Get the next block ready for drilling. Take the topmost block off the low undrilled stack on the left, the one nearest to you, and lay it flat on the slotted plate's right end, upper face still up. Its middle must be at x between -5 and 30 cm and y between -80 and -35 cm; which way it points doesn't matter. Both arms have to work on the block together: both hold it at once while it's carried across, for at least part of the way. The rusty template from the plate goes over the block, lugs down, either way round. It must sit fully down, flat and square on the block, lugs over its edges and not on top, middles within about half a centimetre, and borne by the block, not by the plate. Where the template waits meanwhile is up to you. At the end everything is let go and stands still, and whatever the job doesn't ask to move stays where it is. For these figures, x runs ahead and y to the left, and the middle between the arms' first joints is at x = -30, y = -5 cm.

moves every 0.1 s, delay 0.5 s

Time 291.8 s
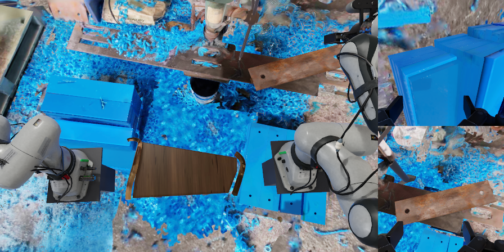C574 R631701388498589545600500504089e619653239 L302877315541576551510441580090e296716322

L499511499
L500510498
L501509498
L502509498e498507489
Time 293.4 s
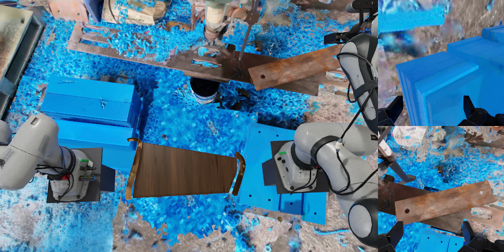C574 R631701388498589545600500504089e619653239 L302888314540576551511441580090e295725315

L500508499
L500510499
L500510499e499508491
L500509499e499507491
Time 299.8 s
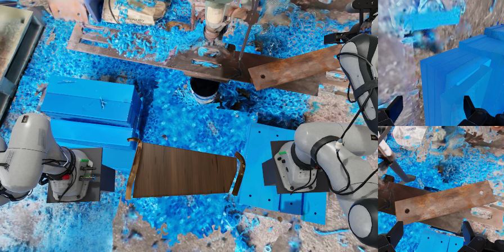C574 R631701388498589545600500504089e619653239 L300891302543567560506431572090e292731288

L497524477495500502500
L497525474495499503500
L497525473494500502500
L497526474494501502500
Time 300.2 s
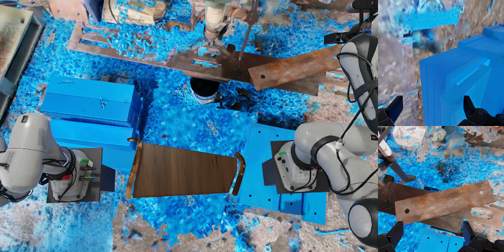C574 R631701388498589545600500504089e619653239 L300891302544566561505430571090e293732287

L497527472494501503500e508519489
L497527470493501503500e508519488
L497528470493500503500
L498528472493500503500
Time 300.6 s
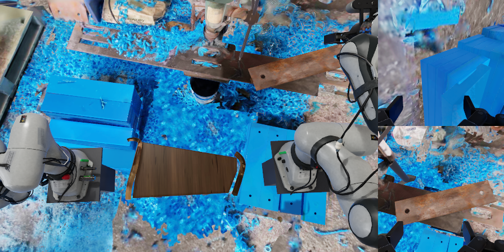C574 R631701388498589545600500504089e619653239 L299891301543564563504429570090e293732284

L498528475493500503500
L498528477492501503500e507518498
L498529477492501503500
L498529478492501503500
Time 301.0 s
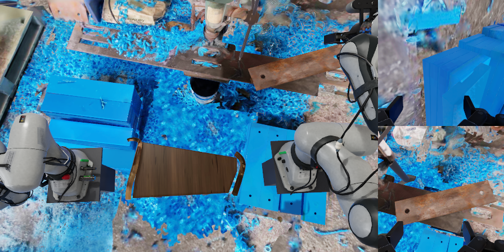C574 R631701388498589545600500504089e619653239 L299891299544564563504428570090e293733282

L498530478492501503500
L500500500500500500500
hold
L500499500
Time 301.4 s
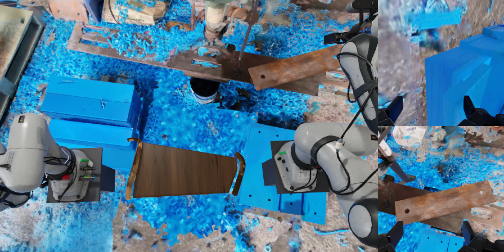C574 R631701388498589545600500504089e619653239 L299891298544564564504428569090e293733280

hold
hold
hold
hold
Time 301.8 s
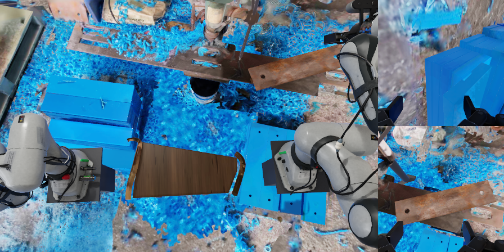C574 R631701388498589545600500504089e619653239 L299891298544563564504428569090e293733280

hold
L515490501
L530481502501500500500
L545481503
L556480506503499500500
L551481508504498500500
L547482509504497501500
L544484509504497501500
L539484509503497502500e499486485
L540485509503497502500e500488483
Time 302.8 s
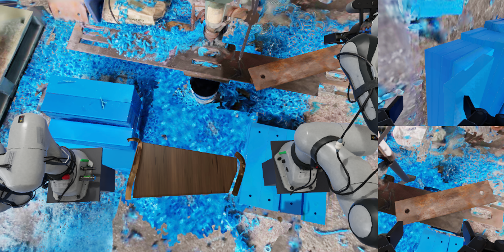C574 R631701388498589545600500504089e619653239 L306890297545564563504428570090e293732279

L542486510504497502500
L540486509504497501500
L542488508503498501500
L545491509503498501500
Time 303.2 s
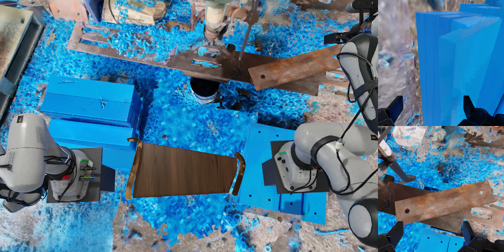C574 R631701388498589545600500504089e619653239 L323890298546561564502427568090e293731276

L543494509502498502500
L543497511502498502500
L540498511
L536498511
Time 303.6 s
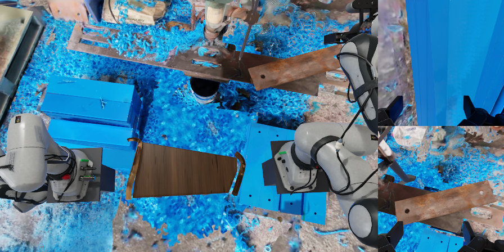C574 R631701388498589545600500504089e619653239 L335888300545559567501425566090e294731272

L531498510e505506489
L523497508e504503490
L514495506501498501492
L508493504501498501492
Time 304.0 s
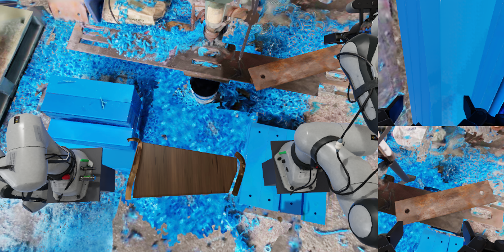C574 R631701388498589545600500504089e619653239 L346888302545558568501424565090e296733269

L505490503501499501479
L504487504501500501486
L504485505501500501475
L503486503499500501487e496487499
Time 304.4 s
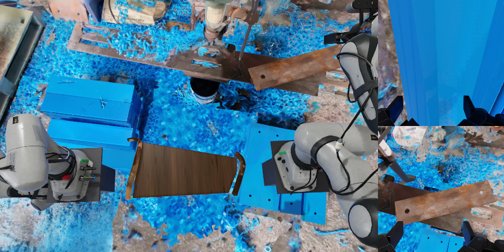C574 R631701388498589545600500504089e619653239 L353889304545558568501424565089e297735267

L504484504499500501460
L500500500500500500500
L500500500500500500504
L501503498499500500514
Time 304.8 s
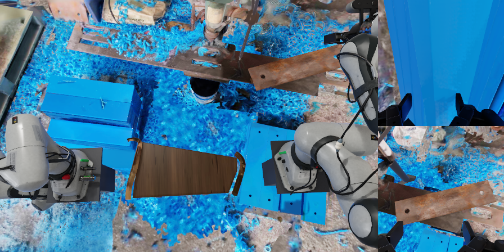C574 R631701388498589545600500504089e619653239 L353888304544557569501423564068e297735266

L501504498499500500514
L502502499500500500506
L504501500
L506500501
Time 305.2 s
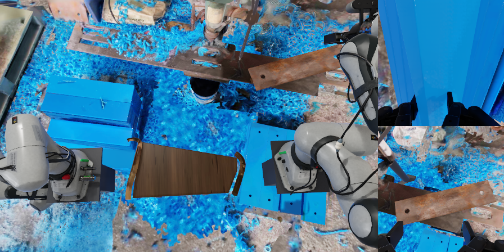C574 R631701388498589545600500504089e619653239 L352885305544556570500422562044e296732265

L506500501
L506500501
L506500501
L504500500
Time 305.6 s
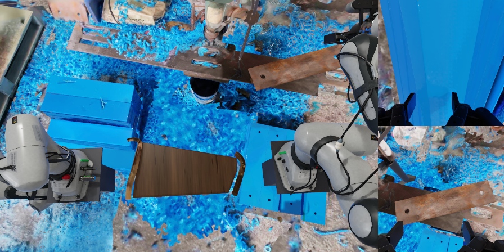C574 R631701388498589545600500504089e619653239 L350886304543557570501422563058e296732265

L502500500
hold
hold
hold
hold
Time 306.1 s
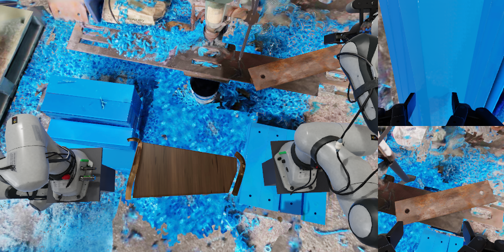C574 R631701388498589545600500504089e619653239 L352886305544557570501422563058e297733265

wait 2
L501497500499500500494
L502495501498499500494
L503493502498499500495
L504491503
L504491503
L502492503
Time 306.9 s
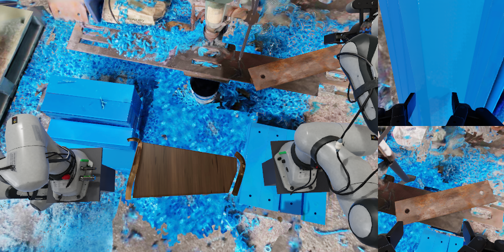C574 R631701388498589545600500504089e619653239 L352886305544557570501422563058e297733265

L500492503
L499493503
L499493503
L499493503
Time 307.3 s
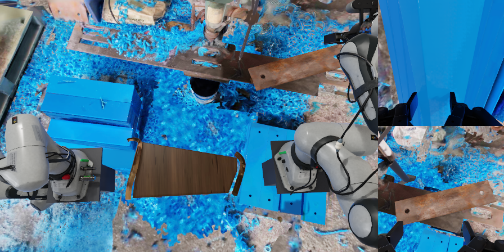C574 R631701388498589545600500504089e619653239 L353886305544557570501422563052e297733265

L499492503
L498492502
L497493501
L496494499
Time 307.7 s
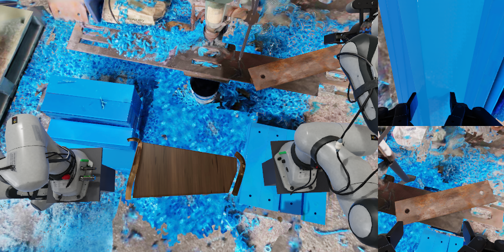C574 R631701388498589545600500504089e619653239 L353886305544557569500422563052e297733265

L497497499
L498498500
L500499501
hold
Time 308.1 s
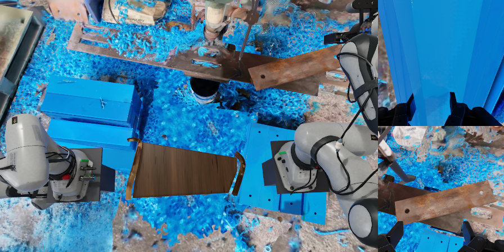C574 R631701388498589545600500504089e619653239 L354885306544558569500423564052e296732265

hold
L500498503
L500496504
L500495504501500500460
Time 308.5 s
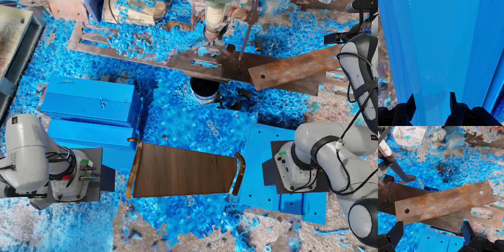C574 R631701388498589545600500504089e619653239 L353884305543558569501424565052e296731265

L500494504501500500460
L500493504501500500460
L501494504501500500461
L501495504501500499461
L501496504500500499461
L501496504
L501496504
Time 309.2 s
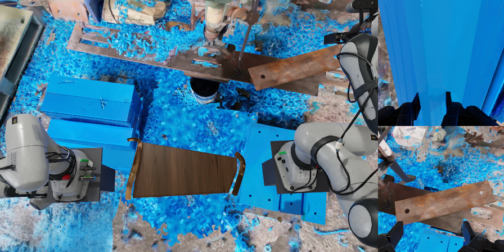C574 R631701388498589545600500504089e619653239 L353884305543559569501424565039e296731265

L501496504
L501497504
L501498504
L501499504
L501500503
L501501503
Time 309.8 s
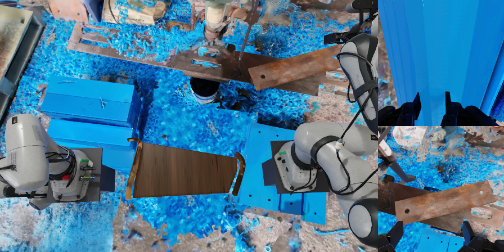C574 R631701388498589545600500504089e619653239 L353883305543559569501424565038e296730265

L501502501
L501503500
L501503500
L499494500
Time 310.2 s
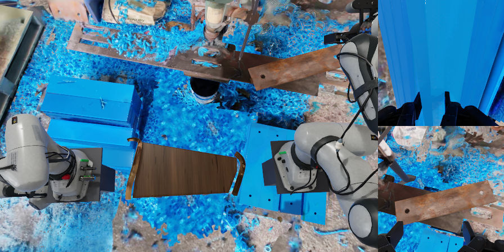C574 R631701388498589545600500504089e619653239 L353882306543558569501423564036e295729265

L497484501
R486503498496505502491 L494475502500501500490
R471507496492510504491 L492468502500502500490
R458510494488514506491 L489464502499503500468
R449511494486515507500 L487463501499503500471
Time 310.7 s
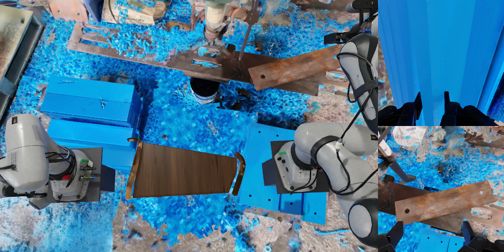C574 R631701388498589545600500504089e619653239 L353882306543558569501423564035e295728265

R447510495484515508500 L479465498498504500473
R447509496484515508500 L471466496497504500476
R448509496484516509500 L464468493497504501477
R448509496484516509500 L460466493498504501478
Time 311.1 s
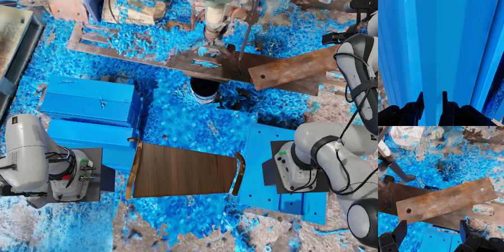C574 R627702387499591542600502499081e618653240 L352877308544557569501423563028e294724266

R452508496485514508500 L465457495497503501478
R457507496486513508500 L472449497497502500478
R461506496487512507500 L478441499496502500490
R471503497490509506500 L486449499497502499490
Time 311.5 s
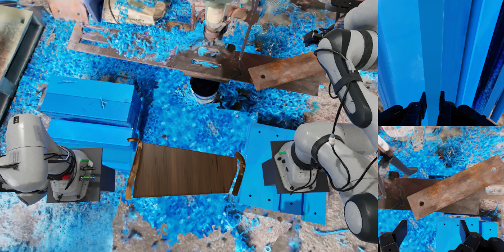C574 R611706385499596529598507480080e615647245 L346868310546559566503424565022e291713271

R471503496491508506500 L486448500497501500490
R469503495491509506500 L484448500496501500490
R466504493490510506500 L481445501495500501490
R471503494491508505500 L482454500496500501490
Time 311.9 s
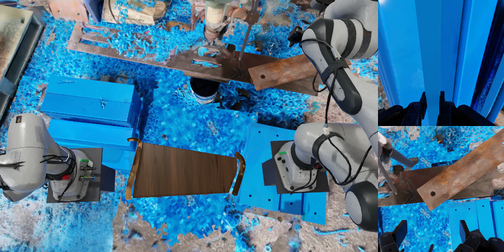C574 R601709384496598519594510467080e614642251 L336861310546563562505428569022e290703276

R469504495491508505500 L481451501496500502490
R465504496491510506500 L481449503496500502490
R460505495490511506500 L480445504495500502490
R467504495492509505500 L482454503496500502490
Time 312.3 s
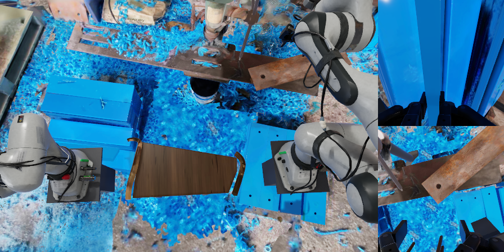C574 R592710384493599512590511457080e613639257 L333848312548566558504432573022e292688282

R466504495492509505500 L482451505497500502490
R465504495491510505500 L482448506497500502490
R461504494490511506500 L481444507497500502490
R468503495492508505500 L482452506
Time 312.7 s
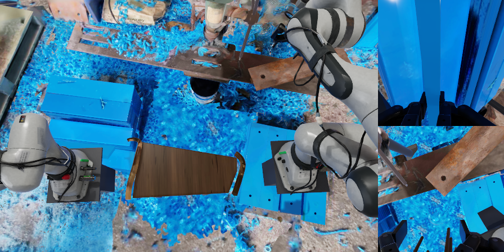C574 R585712383491599507586512450080e612637260 L330839313548568555504435576022e295676286

R466504495492509505500 L483451511498501502490
R464504495491510505500 L483450516498500502490
R460505495491511506500 L483447521497500501490
R467503496492509505500 L483455517
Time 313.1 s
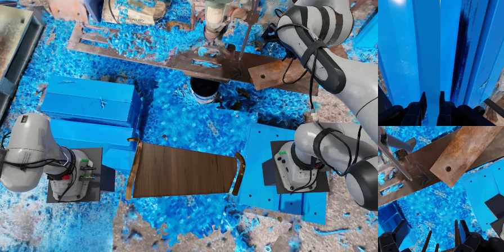C574 R575714382487599502580511441080e611635265 L327827316547572551504440580022e303663292

R465504498493509504500 L483455522499501502490
R462504499494510504500 L483455525499500503490
R456505499495511504500 L483453530498500503490
R464504500496509504500 L482460525
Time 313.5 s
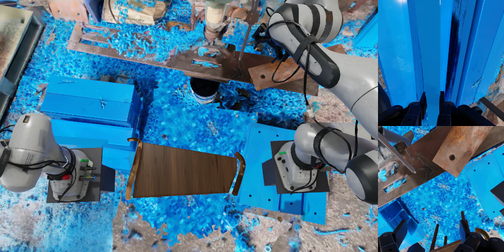C574 R568716382484599498575511434080e611633268 L326819320546574549504444583022e310653296

R463505500496509504500 L482459529499500503490
R462505500496510505500 L481458532498500503490
R457505500496512505500 L481456537498500502490
R465504500496509504500 L480461531
